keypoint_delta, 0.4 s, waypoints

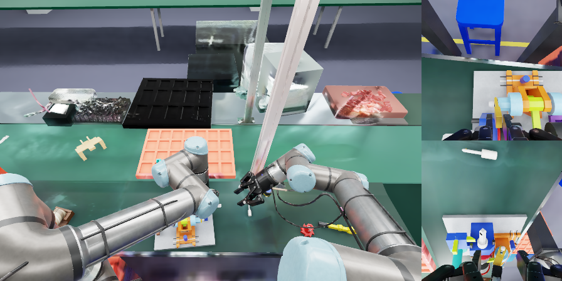R 110 811 442, -70 70 -17, 16 -7 -98, 50. L -42 841 414, 2 98 -22, -100 0 -9, 17. Camera 974, 0 73 68, 100 0 0

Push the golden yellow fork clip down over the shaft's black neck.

R500500500501500496499501505 L497503519521489470487489467
